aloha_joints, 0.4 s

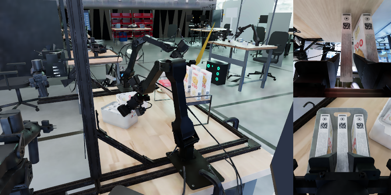R joints 14 106 56 0 -17 160, -149 -33 67, -42 53 -74, 78 62 0, 21. L joints 41 110 94 -23 37 -154, 252 -12 254, -7 -86 -51, 100 -9 1, 34. Camera -385 -1024 572, 33 87 -38, 94 -35 0
[0.707, 1.917, 1.641, -0.396, 0.653, -2.682, 0.43, 0.246, 1.856, 0.983, 0.002, -0.294, 2.797, 0.27]

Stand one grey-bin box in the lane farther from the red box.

[0.707, 1.917, 1.643, -0.399, 0.653, -2.680, 0.42, 0.246, 1.835, 0.999, -0.037, -0.294, 2.797, 0.22]
